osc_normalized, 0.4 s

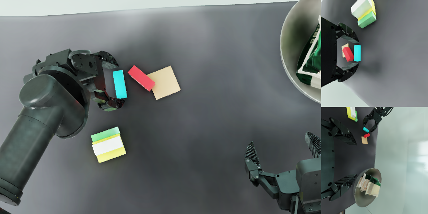R 268 -235 210, 81 9 -58, 13 -99 2, 105. L 437 98 22, 5 -41 -91, 99 13 0, 82. Camera 153 6 1215, 18 -1 -98, -5 -100 0

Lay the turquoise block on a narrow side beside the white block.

[0.000, 0.000, 0.000, 0.000, 0.000, 0.000, -1.00, -0.001, -0.008, -0.023, -0.005, -0.001, -0.007, -0.11]
